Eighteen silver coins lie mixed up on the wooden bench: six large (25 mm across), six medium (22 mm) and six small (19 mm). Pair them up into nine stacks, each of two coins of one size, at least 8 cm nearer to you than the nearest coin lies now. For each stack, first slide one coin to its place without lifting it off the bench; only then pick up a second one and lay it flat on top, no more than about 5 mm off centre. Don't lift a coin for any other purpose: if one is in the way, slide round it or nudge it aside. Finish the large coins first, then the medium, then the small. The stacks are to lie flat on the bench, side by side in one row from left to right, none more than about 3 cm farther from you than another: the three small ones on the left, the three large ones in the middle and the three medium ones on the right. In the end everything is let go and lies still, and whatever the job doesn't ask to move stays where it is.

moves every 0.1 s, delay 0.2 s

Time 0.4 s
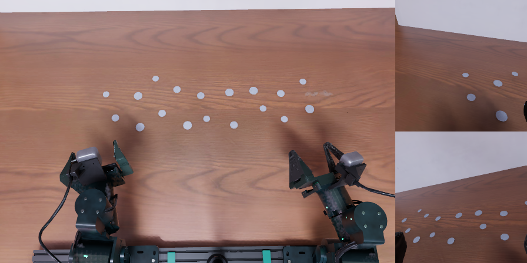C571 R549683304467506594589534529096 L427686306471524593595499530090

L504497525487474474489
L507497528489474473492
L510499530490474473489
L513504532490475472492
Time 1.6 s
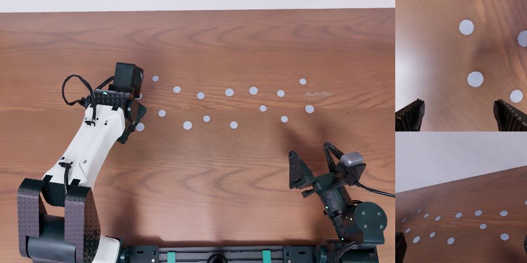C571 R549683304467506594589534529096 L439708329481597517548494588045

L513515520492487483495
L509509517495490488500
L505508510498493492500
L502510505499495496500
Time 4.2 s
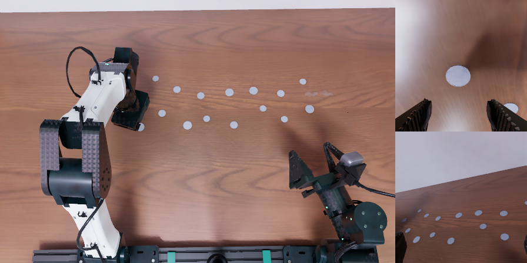C571 R549683304467506594589534529096 L442720334500600499529501596038

L493517497
L497517497499503500500
L500515497499503500500
L500513497
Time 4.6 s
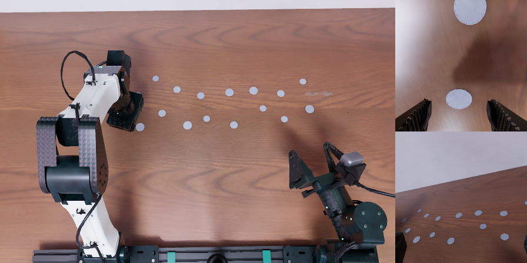C571 R549683304467507594589534529096 L438725335501600499528500596038

L500511497
L500510497
L500509498
L500509498
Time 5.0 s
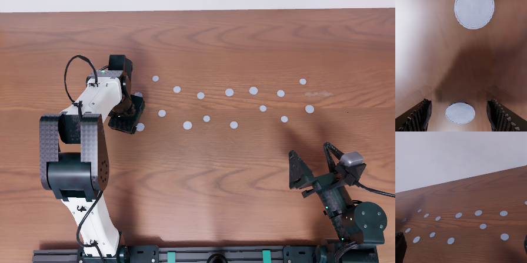C571 R549683304467507594589534529096 L438729334501600499528500596038

L501507498
L500507498
L500507497
L500507497
L501507497
L500507497
L500506497
L500507497
L499503498498502500483
L498499499498502500483
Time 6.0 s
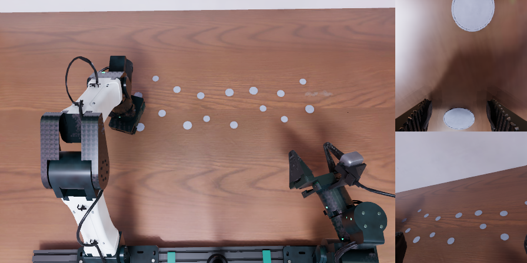C571 R549683304467507594589534529096 L438729335501600500528500596038

L507501497498504500492
L516501497499506500500
L524501494499507500500
L530501490499508500500
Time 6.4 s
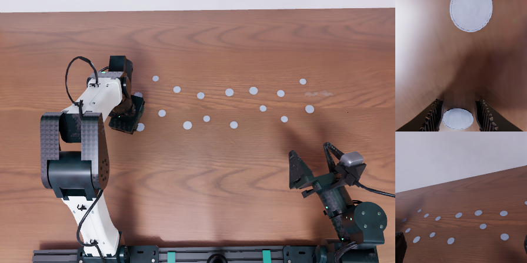C571 R549683304467507594589534529096 L438729335501600500528500596022

L534500486498509500500
L534498483498509499500
L533497481498510499500
L533499481499510499500
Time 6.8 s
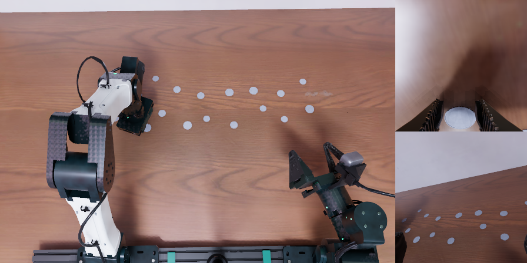C571 R549683304467507594589534529096 L446729333499600500535501594022

L533500482499510499500
L533502481499511499500
L532501480499511499500
L532503478499512499500
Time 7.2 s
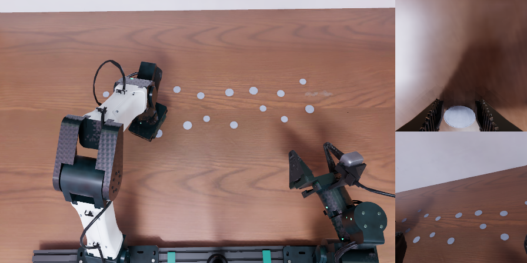C571 R549683304467507594589534529096 L455729329499600500544501590022

L531504476498512499500
L530506475498512499500
L529504473497513499500
L535502470497515499500
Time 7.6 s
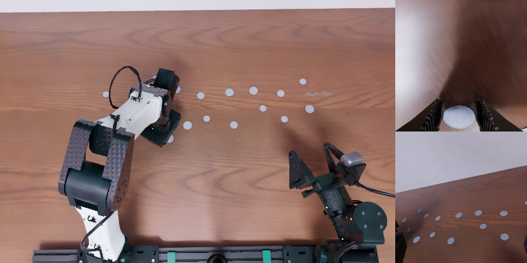C571 R549683304467507594589534529096 L463729326499600501553500585022

L537502465497516499500
L531504469497514499500
L525505471497512499500
L525507470497511499500
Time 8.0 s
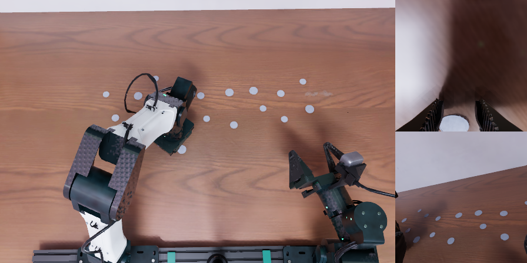C571 R549683304467507594589534529096 L471729320499600501562500578022

L518506474496509499500
L517505474496507499500
L516506473495506499500
L517505472495507499500
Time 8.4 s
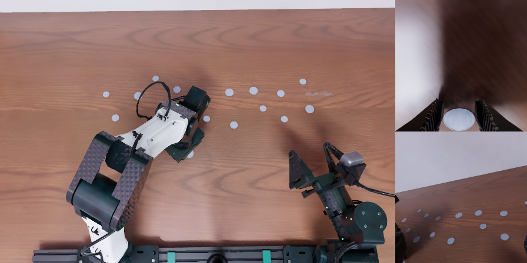C571 R549683304467507594589534529096 L476729316498600503568499573022

L513506476495505499500
L511506478496504499500
L510503478496503499500
L511503477496504499500
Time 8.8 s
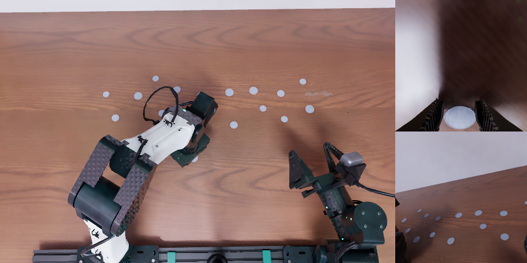C571 R549683304467507594589534529096 L479730313498600503571499570022

L510503478496504499500
L510503479496503499500
L510503479496503499500
L509503481496503499500
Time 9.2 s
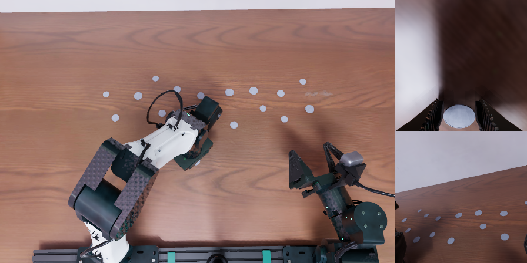C571 R549683304467507594589534529096 L481730310498600502573500569022

L507503483496503499500
L505502485496502499500
L504501486496502499512
L504500486496502499512
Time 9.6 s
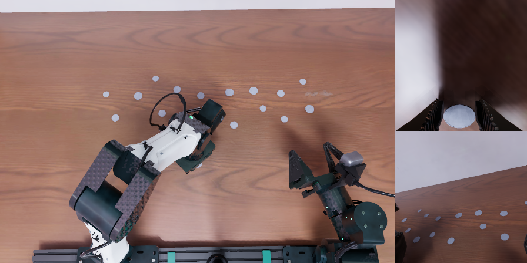C571 R549683304467507594589534529096 L482730309498600502573500568022

L504500488497502499506
L503500489498502500500
L503500489498502500500
L503500489498502500500
